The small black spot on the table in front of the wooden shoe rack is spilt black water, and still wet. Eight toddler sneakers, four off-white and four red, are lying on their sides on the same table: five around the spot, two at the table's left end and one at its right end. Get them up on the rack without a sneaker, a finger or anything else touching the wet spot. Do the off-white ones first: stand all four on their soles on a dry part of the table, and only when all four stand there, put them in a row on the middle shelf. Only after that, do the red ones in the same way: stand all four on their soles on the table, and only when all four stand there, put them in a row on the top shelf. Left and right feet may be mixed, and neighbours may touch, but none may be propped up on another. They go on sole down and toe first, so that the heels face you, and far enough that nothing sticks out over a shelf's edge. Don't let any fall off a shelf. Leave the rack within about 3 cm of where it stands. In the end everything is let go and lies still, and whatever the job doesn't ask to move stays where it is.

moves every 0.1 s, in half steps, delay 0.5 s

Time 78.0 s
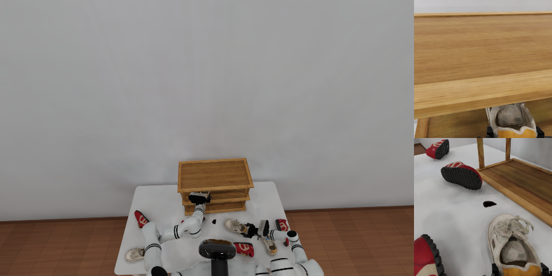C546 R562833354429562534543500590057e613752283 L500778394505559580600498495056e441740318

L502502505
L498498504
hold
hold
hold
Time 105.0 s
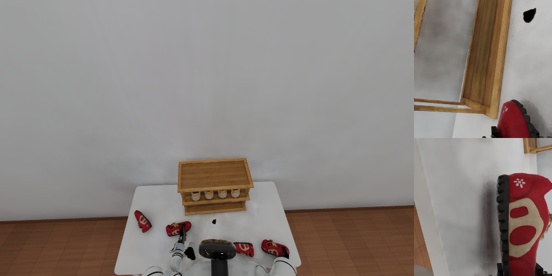C546 R622832323519550585506413550043e584747231 L463832358507546589520587454045e457761241

R500500500500500500514 L500500500500500500514
R499500497500500500506 L499500497500500500506
R499500493500500500514 L502500492500500500513
R499502486500500500509 L503500486499500502508
R496504470497500501509 L504502472497500501508
R494504458497500501505 L508502461
R493494450 L508496452
R491488445 L509488450
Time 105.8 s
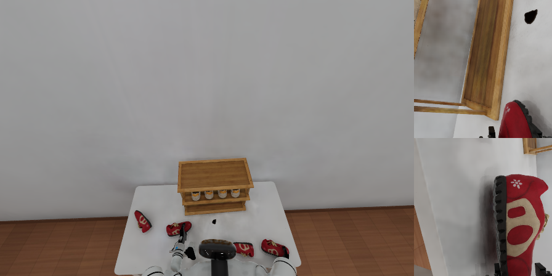C546 R621832323518549585506413549052e584747230 L464832357507545589520587455054e457761240

R487466454495500502500 L496464454498500504500
R482448463492498502500 L481448460494502506500
R464442478477492508500e532396449 L439446466486508517500
R446452486463488514500e573374463 L405452470477514526500
R434456505455482519500 L381458485472520535500
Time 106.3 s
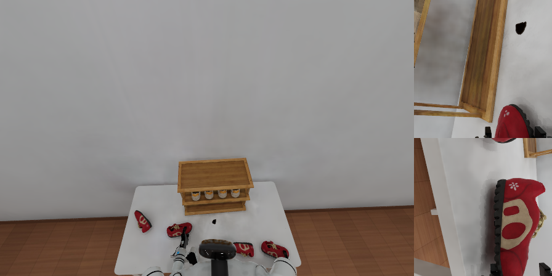C546 R620830314518550585506413549061e584741226 L467829349508545589520587454061e456757234

R426470510447480521500 L371464498469522540500e309442548
R426476526448474519500 L364474519470522543500e319434592
R431482535451472519500 L370482533469522540500
R444486540456472514500 L366486552467522543500
R452486546462474511500 L365490563467522543500
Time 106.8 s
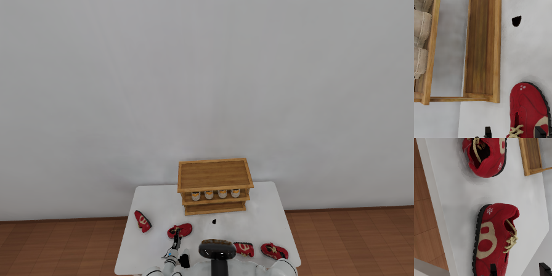C546 R607818311505569572514428568061e596721224 L451815343507558581503581442061e435746230

R463488550469478506500 L363490571469520544500
R469486556477480505500 L362486577469518544500
R476488553483484506500 L371486582469516540500
R479486559487488507500e482474595 L374486584472514535500
R477488549484490507500e485498565 L403500572478510524500
